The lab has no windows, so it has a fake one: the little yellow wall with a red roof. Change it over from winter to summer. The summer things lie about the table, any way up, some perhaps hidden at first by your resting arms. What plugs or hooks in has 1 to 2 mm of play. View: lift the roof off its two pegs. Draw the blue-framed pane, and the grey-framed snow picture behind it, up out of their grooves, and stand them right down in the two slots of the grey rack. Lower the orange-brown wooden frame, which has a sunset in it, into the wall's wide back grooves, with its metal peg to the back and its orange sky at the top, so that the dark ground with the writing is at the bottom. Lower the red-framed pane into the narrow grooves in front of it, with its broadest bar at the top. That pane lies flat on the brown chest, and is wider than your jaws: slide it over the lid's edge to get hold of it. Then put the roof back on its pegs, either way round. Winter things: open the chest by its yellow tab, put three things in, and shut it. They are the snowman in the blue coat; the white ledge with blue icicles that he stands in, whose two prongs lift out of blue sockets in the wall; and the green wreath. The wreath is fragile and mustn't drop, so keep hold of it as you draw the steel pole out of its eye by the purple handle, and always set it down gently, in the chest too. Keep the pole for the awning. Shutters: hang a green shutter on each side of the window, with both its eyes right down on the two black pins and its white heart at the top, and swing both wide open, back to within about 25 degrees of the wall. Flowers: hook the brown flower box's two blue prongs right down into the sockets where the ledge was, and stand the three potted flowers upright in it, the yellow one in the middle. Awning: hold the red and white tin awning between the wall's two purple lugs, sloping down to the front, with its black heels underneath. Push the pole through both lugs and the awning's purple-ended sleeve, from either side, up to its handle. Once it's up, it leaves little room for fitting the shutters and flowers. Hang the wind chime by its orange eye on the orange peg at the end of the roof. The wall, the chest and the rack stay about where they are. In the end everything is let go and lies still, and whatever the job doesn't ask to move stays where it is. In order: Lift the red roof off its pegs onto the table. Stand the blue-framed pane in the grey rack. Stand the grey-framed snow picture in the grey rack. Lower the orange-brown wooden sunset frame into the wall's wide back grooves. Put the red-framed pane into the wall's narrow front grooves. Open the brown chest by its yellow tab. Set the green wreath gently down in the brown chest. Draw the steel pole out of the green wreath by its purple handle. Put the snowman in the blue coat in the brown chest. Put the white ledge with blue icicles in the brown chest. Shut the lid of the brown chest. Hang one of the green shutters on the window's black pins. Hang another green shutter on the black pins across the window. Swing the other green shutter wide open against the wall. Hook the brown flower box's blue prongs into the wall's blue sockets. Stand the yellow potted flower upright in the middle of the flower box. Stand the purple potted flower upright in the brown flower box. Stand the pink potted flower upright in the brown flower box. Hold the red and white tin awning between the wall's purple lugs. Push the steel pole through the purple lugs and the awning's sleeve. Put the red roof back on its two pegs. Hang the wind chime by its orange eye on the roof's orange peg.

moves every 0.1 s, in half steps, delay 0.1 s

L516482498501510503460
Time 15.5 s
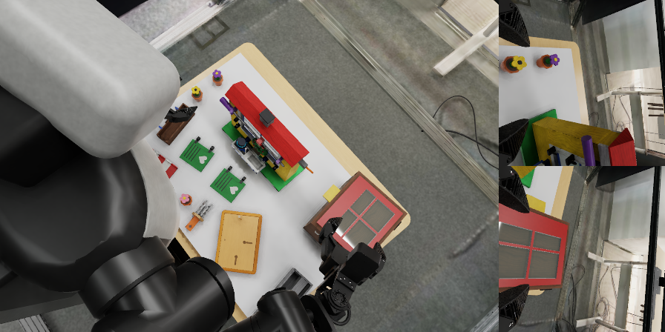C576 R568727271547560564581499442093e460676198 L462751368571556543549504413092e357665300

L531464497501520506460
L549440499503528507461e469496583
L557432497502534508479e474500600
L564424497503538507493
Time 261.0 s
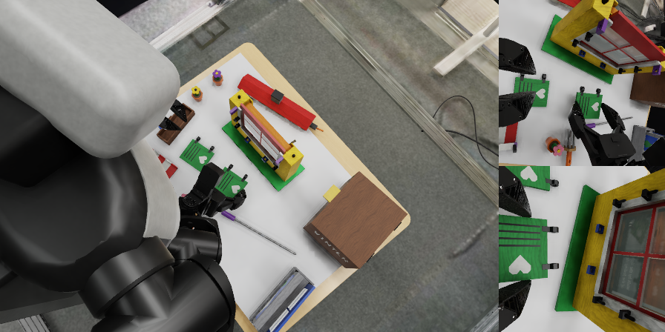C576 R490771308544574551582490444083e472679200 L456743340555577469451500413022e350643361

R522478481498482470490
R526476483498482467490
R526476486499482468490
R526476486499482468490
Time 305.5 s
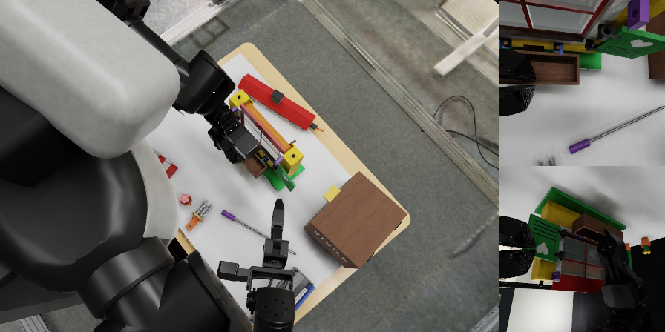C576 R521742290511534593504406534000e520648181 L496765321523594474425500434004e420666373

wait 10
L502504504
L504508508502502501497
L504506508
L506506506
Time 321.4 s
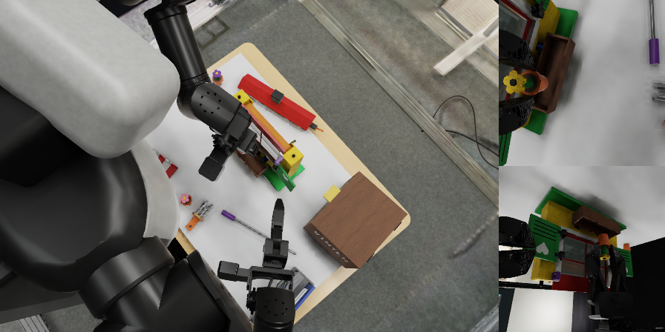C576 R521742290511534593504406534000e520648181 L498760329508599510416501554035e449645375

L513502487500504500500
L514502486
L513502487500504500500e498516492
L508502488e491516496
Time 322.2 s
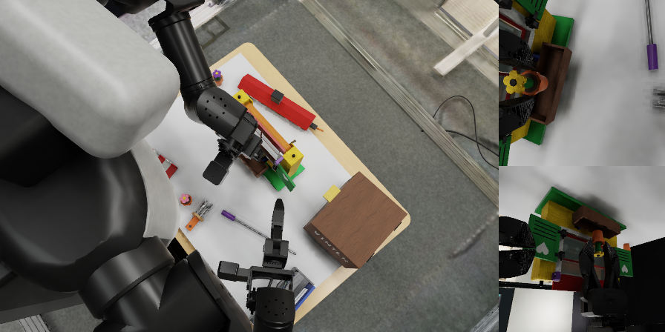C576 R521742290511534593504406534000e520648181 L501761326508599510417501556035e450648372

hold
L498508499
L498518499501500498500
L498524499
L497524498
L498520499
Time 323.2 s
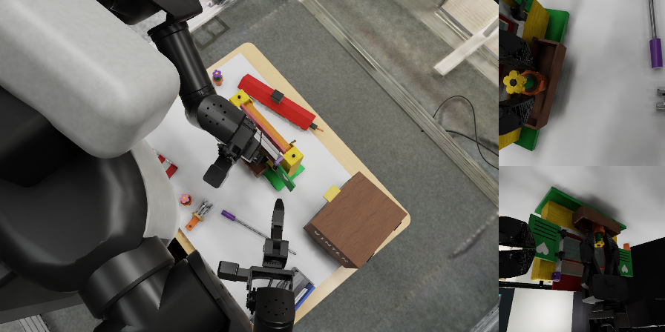C576 R521742290511534593504406534000e520648181 L500768327509599511417501556035e448653370

L501508498
L502508497
L501506496
L501502496e493508500
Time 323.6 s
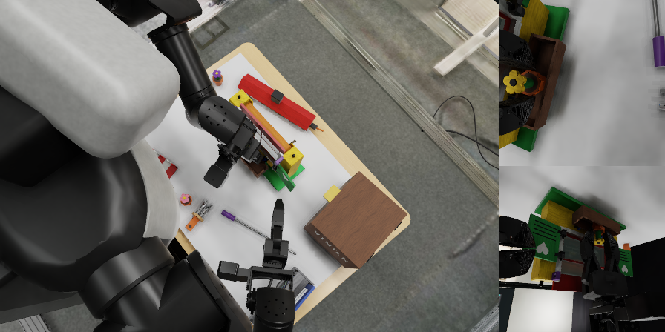C576 R521742290511534593504406534000e520648181 L501770327509599511417501556035e448654369

Le493506500
hold
hold
hold
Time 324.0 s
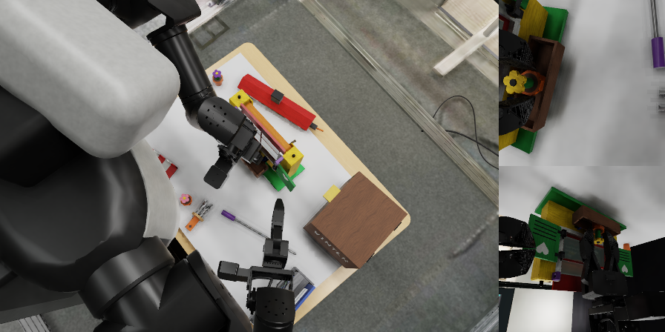C576 R521742290511534593504406534000e520648181 L501770326509599511417502556035e447655369

L499502502500500500514
L499502502500500500514
L500500500500500500511
hold
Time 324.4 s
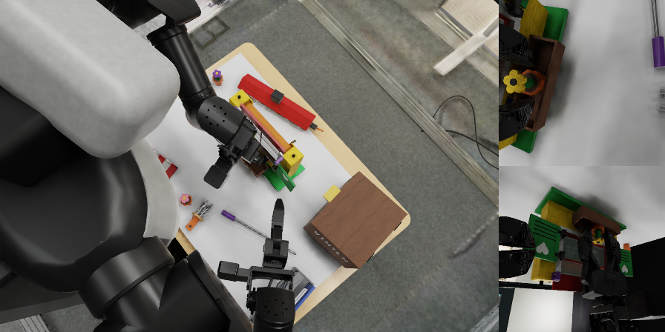C576 R521742290511534593504406534000e520648181 L501770326509599511417501556047e447654369

hold
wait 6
L497476498
L494452494
L497424491
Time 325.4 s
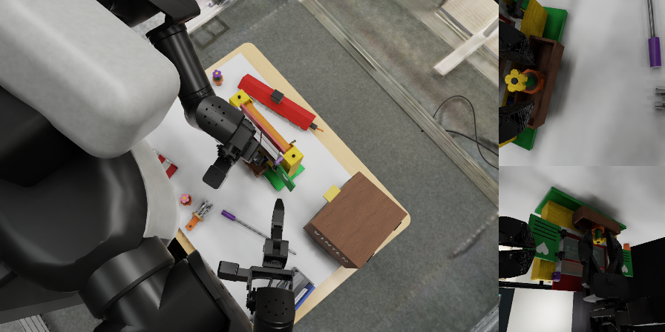C576 R521742290511534593504406534000e520648181 L499766325508599511417501556048e447652371

L497406486499498497500
L495396482498496496500e487472530
L493396481498496499500e488474526
L488408499498492499500
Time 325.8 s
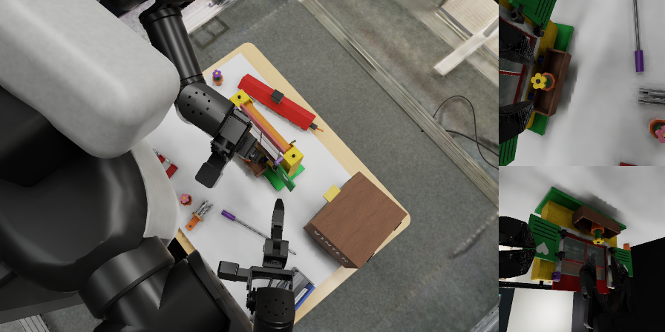C576 R521742290511534593504406534000e520648181 L497746322508599511416501554048e444646377

L487418520498492496500
L478442543498490499500
L478458555500490500500
L479468556500490500500
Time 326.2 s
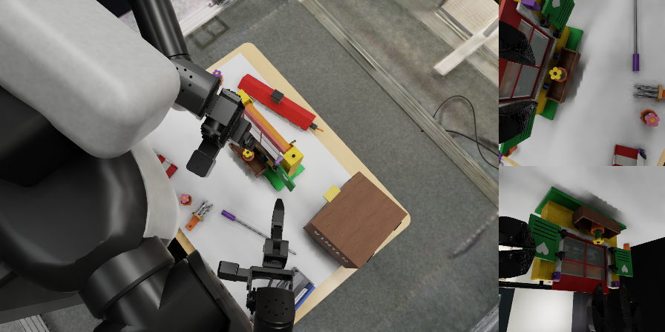C576 R521742290511534593504406534000e520648181 L493733329508599510412502548048e438641384

L478472558500490500500
L477474564500490500500
L477476567498490499500
L489484541498494499500
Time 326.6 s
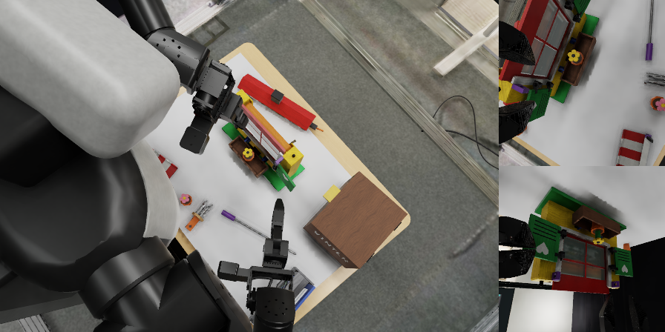C576 R521742290511534593504406534000e520648181 L487729341506599510410502543048e428635390

L487488544500492500500
L481490557500490500500
L478488572500488500500e431486517
L479498570500488500500e435492512
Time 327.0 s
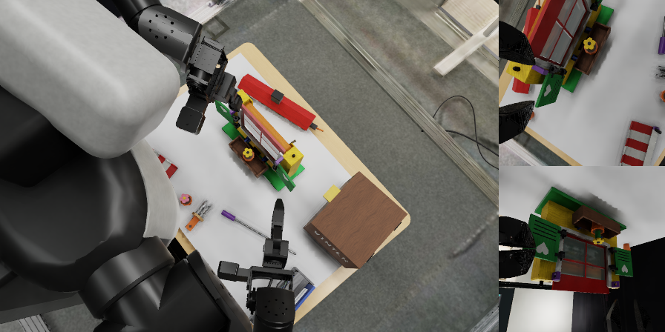C576 R521742290511534593504406534000e520648181 L484727351505599509407501537048e418632394

L479512570500486500500
L479518570500486500500
L483526568500486500500
L486536565500488500500
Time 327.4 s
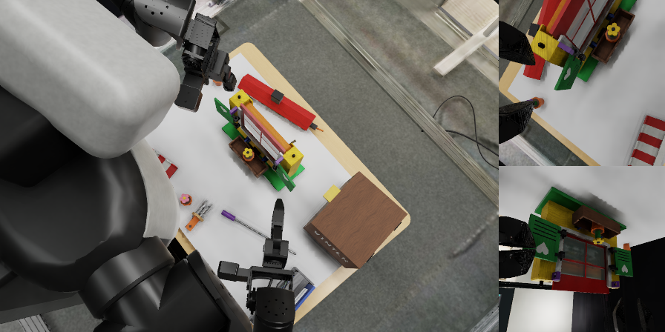C576 R521742290511534593504406534000e520648181 L480730365505599509404502529048e408631395

L485542562499488502500
L486550558499488502500
L489554553501490503500
L486558550501490503500
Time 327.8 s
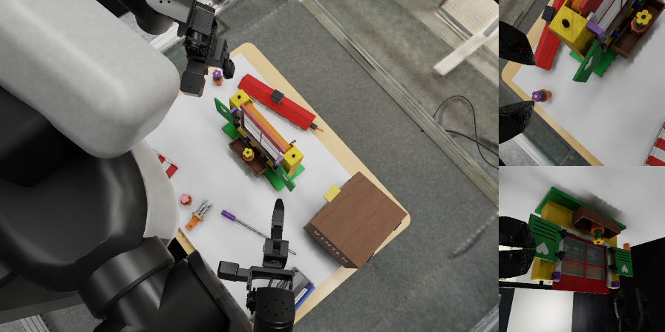C576 R521742290511534593504406534000e520648181 L478739377504600509402502521048e405631395

L493534529
L491534528499494502500
L495542533499494502500
L492544538501492503500
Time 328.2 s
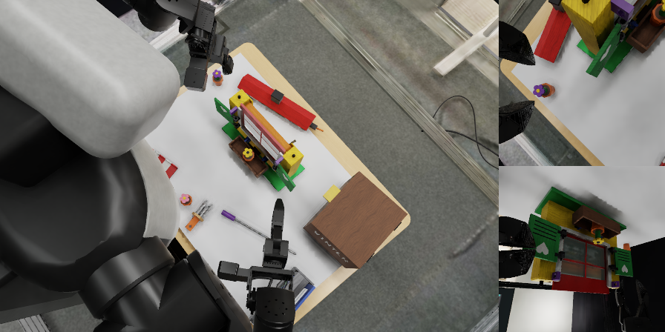C576 R521742290511534593504406534000e520648181 L477748384503600509401501516048e405634394

L494536527e502520494
L496522517e496516495
L500516514500496500500
L500516514
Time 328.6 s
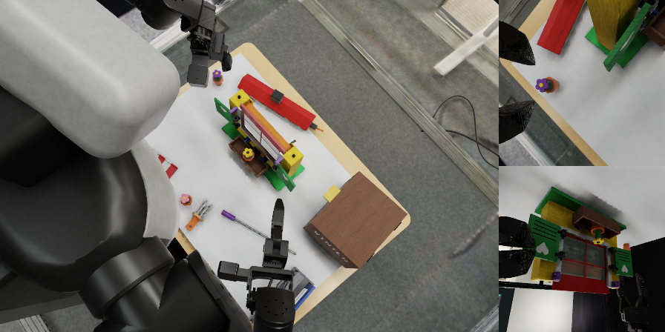C576 R521742290511534593504406534000e520648181 L476753388502600509401501514048e406636393

L498518513
L499514512500498500500
L499512509
L499512509500498500500
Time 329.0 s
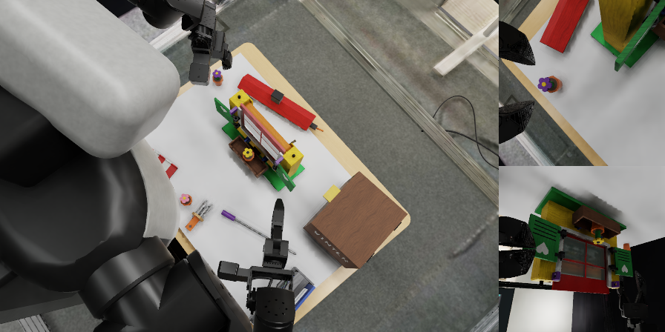C576 R521742290511534593504406534000e520648181 L476756391502600509401501512048e407637393

L499512509
L499512509500498500500
L499508504
hold
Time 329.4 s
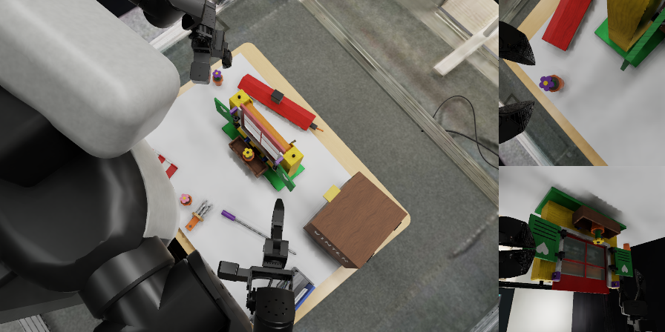C576 R521742290511534593504406534000e520648181 L475758392502600509401501511048e407638393

hold
hold
L502522501
L502540501
L497542501
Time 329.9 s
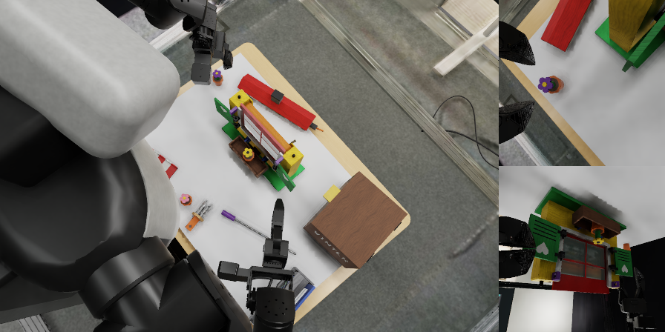C576 R521742290511534593504406534000e520648181 L476761393503600509401502511048e409640392

L494536501
L496528502
L496524502
L497520501
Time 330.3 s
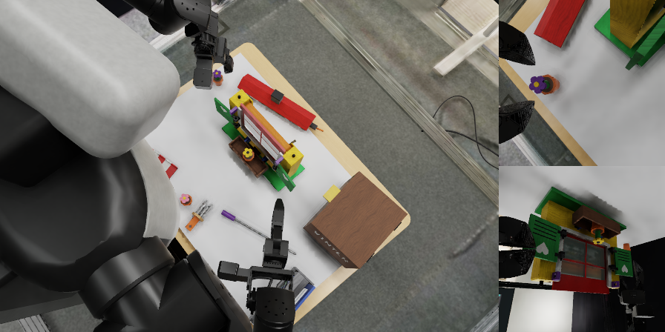C576 R521742290511534593504406534000e520648181 L476767393502600509401501511048e411643391

L497518501
L497512501
L497512501
L497514501
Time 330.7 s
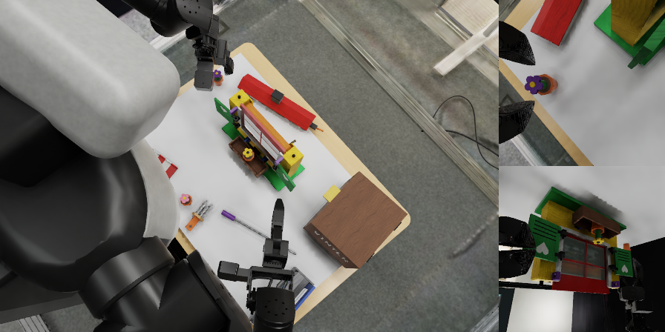C576 R521742290511534593504406534000e520648181 L476770393502600509401501511048e413644390

L496514499
L496508499499502502494
L497504498499502502494
L499500502500500500490
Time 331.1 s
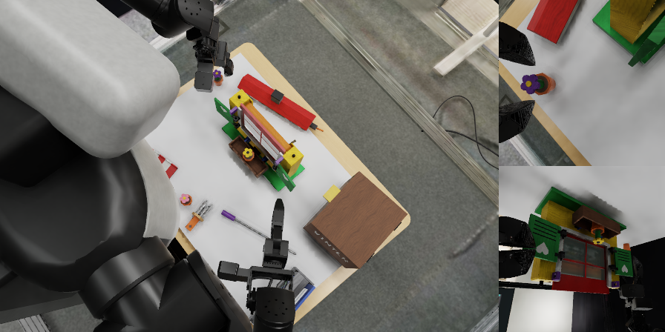C576 R521742290511534593504406534000e520648181 L476772393502600508401501512044e414645389

L499500502500500500493
L499500502500500500495
hold
hold
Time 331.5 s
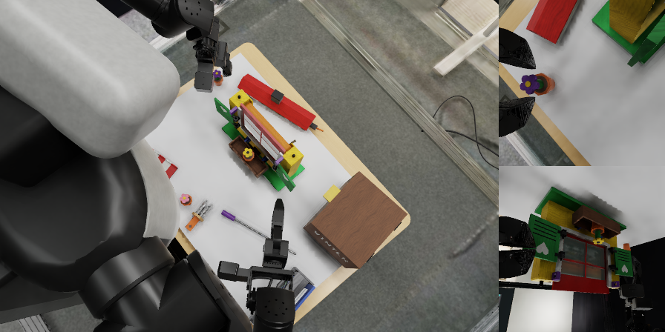C576 R521742290511534593504406534000e520648181 L476772393502600508401501512037e414645389

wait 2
L499500502502500501494
L499500502502500501494
L500500500500500500489
L501498498500500500489
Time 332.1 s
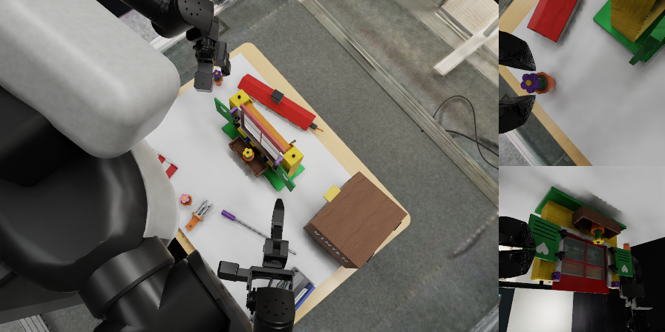C576 R521742290511534593504406534000e520648181 L476772393501600508401500511030e414645389

L501498498500500500489
L500498500500500500489
L502500501500500500494
L502500501500500500494
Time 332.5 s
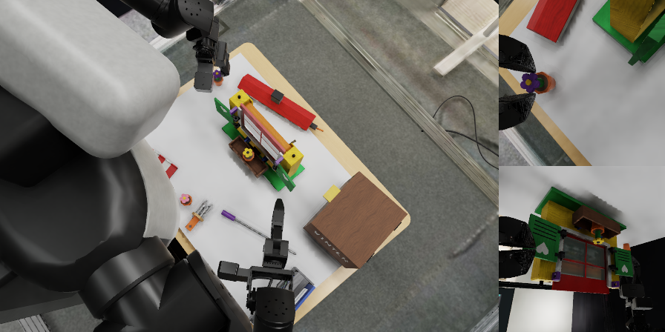C576 R521742290511534593504406534000e520648181 L476772393501600508401501511027e413645389

L502498501500500500494
L503498499500500500504
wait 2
L501474498
L501448498
L497438493
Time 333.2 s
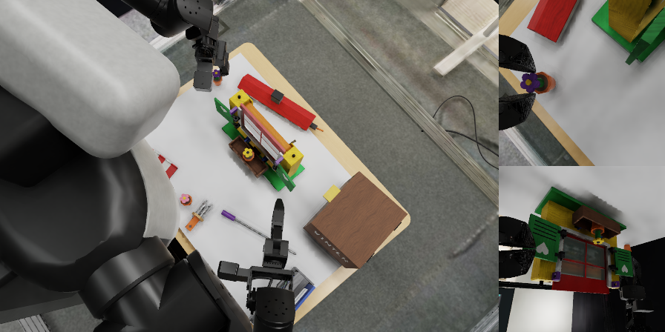C576 R521742290511534593504406534000e520648181 L475767392501600508401500511027e411643391

L493438486
L481452463
L475460452
L473472451
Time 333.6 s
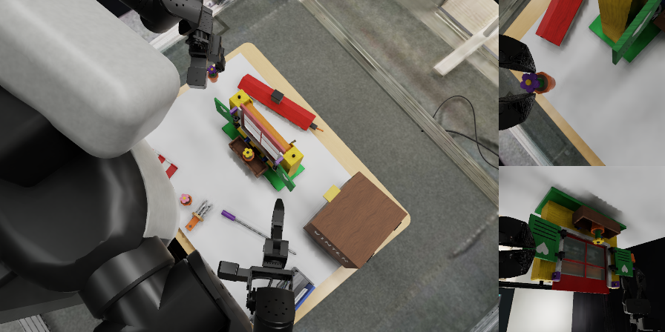C576 R521742290511534593504406534000e520648181 L472757387501600509401501511027e404638393

L470474451
L467472445
L466474436
L472478431e474512492
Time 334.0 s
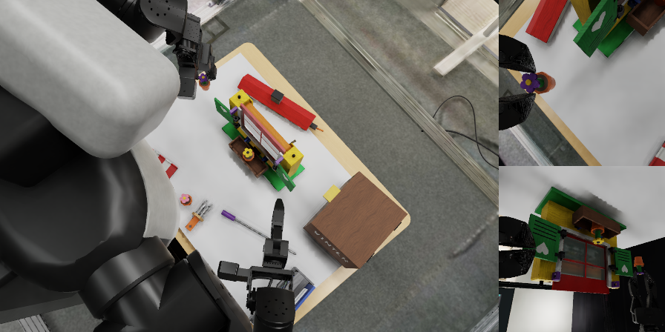C576 R521742290511534593504406534000e520648181 L466751377502600509401501511027e399637393

L478482428e482518491
L485482425
L495486425499498497500
L503492420
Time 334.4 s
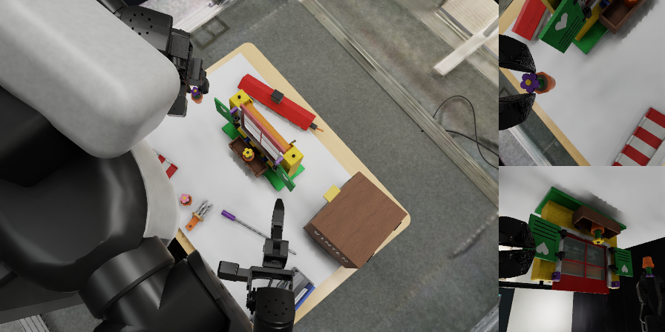C576 R521742290511534593504406534000e520648181 L463747364502599510400502509027e398641391

L502496417
L513500422498500499500
L521506422
L525506423500500500500
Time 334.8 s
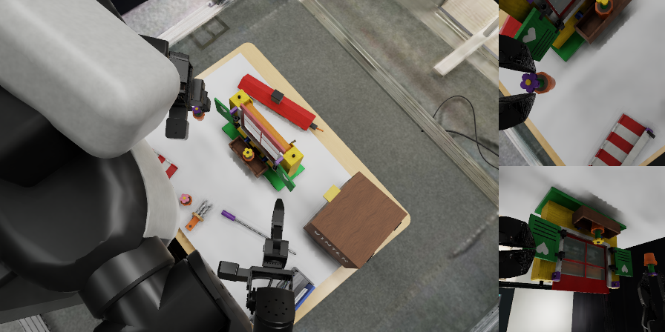C576 R521742290511534593504406534000e520648181 L466747349503599510400502508027e406648388

L536510435
L549514444499500497500e557544466
L552512455e550540464
L558514467
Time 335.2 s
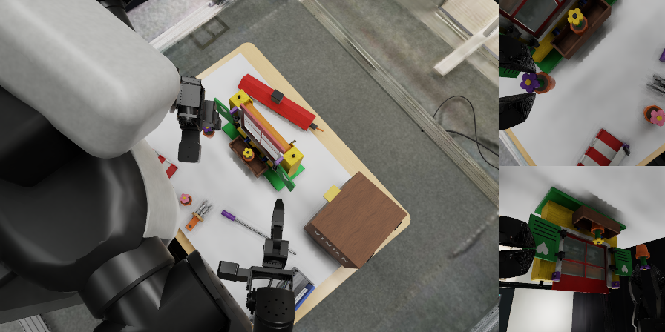C576 R521742290511534593504406534000e520648181 L475749338504599510400503508027e418656382

L563514482
L557512490
L547508491
L528504494
